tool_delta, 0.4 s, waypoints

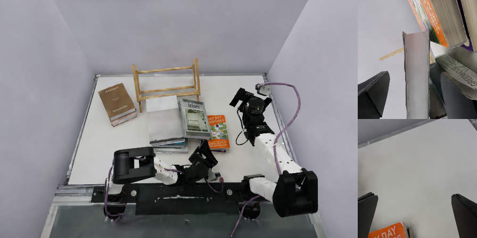R 314 728 553, 23 22 95, 94 19 -27, 86. L 112 857 369, 54 30 79, -38 92 -8, 64. Camera 956, 0 85 52, 100 0 0

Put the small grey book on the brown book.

R500500500500500500500 L459502536501496499501
